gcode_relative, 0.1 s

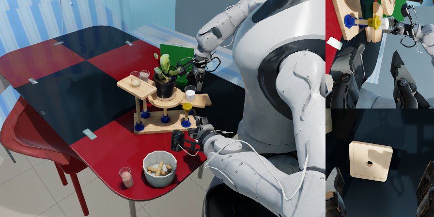R 226 -355 82, 17 11 -98, 34 -94 -4, 105. L 237 51 192, 30 -90 -30, 0 -31 95, 35. Camera 308 780 851, 5 -77 -63, -100 -7 0

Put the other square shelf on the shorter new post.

T1 G91 G1 X-10.4 Y3.0 Z-7.1 A-1.4 B2.4 C-1.9 S106.0
T2 G91 G1 X-0.3 Y-0.1 Z-0.3 A-0.2 B0.5 C0.1 S34.3
